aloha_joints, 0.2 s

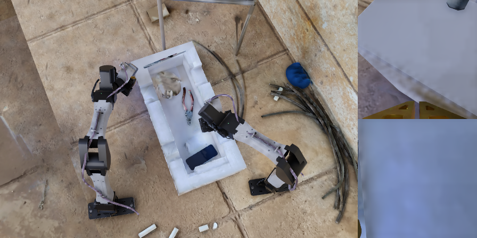R joints 43 94 77 -54 16 32, 297 -135 154, 41 2 -91, 14 -99 5, 81. L joints -9 121 97 -22 26 27, 539 193 146, 54 -53 -65, -72 -69 -3, 2. Camera -56 59 1511, 27 -3 -96, -14 -99 -1
[-0.161, 2.110, 1.689, -0.390, 0.460, 0.466, 0.02, 0.756, 1.645, 1.341, -0.941, 0.281, 0.560, 0.87]

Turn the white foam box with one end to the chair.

[-0.229, 2.240, 1.841, -0.364, 0.571, 0.454, 0.03, 0.792, 1.597, 1.295, -0.970, 0.315, 0.721, 0.85]
